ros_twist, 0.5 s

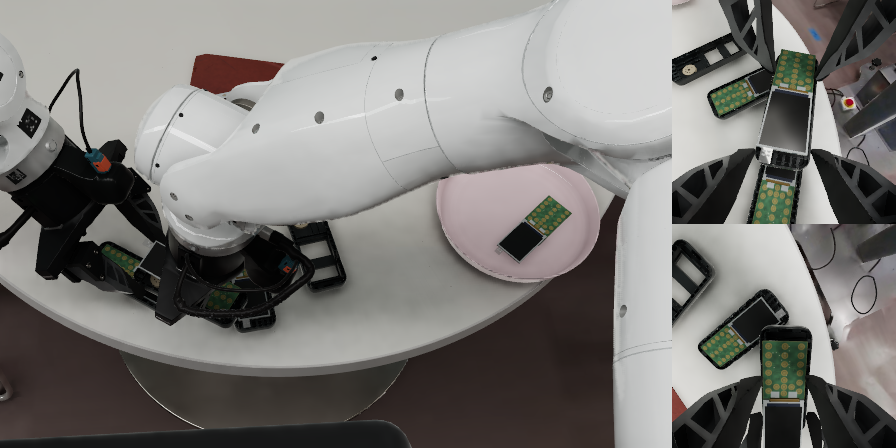R 418 19 75, 13 7 -99, -86 51 -8, 33. L 449 70 51, -20 -54 -82, -93 36 0, 44. Camera -1 -16 853, 52 -11 -85, -7 -99 8

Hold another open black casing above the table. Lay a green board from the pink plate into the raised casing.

right_twist: {linear: {x: 0.002, y: -0.001, z: -0.017}, angular: {x: 0.00, y: 0.00, z: 0.00}}
right_gripper: {position: 0.026}
left_twist: {linear: {x: 0.000, y: 0.000, z: 0.000}, angular: {x: 0.00, y: 0.00, z: 0.00}}
left_gripper: {position: 0.032}
